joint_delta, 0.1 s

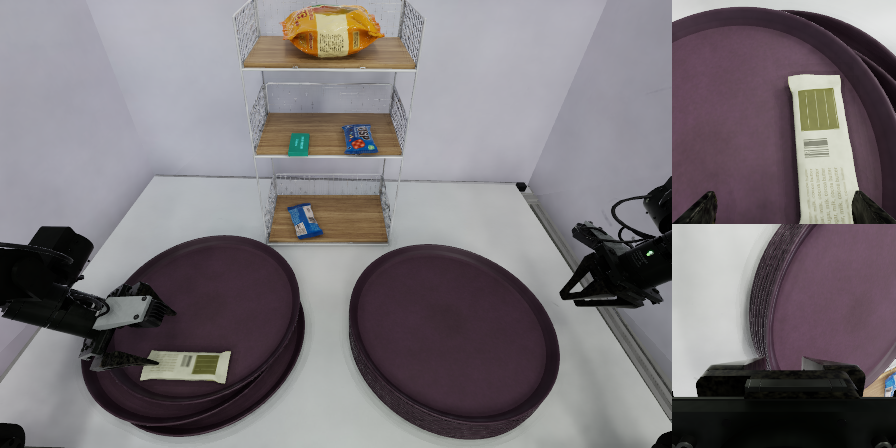R joints -15 84 60 -65 -30 -14, 258 -384 139, 13 48 -87, -1 87 49, 33. L joints 1 74 32 -38 45 95, 203 287 87, 13 -69 -71, -97 5 -22, 77. Camera -84 5 589, 75 0 -66, 1 -100 1

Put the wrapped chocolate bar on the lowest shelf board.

R498499524482477498501 L507540477475513489501
